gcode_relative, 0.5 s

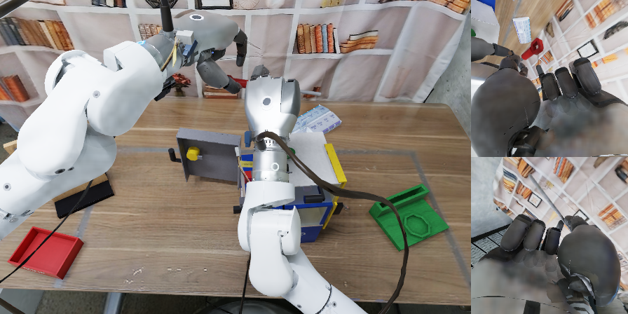R 585 8 415, 88 -25 -41, -37 20 -91, 5, tips -47 -150 232, -46 -162 232, -21 -135 138, -1 -137 134, 13 -143 127. L 568 67 456, 35 -26 -90, 92 -6 38, 38, tips -66 141 219, -66 190 219, -33 154 123, -15 157 118, 1 164 112. Camera 107 65 789, 63 0 -78, 0 -100 0

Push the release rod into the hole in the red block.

T1 G91 G1 X0.0 Y0.0 Z0.0 A0.0 B0.0 C0.0 S0.0
T2 G91 G1 X8.0 Y-4.0 Z-17.7 A-0.8 B1.3 C0.4 S40.1
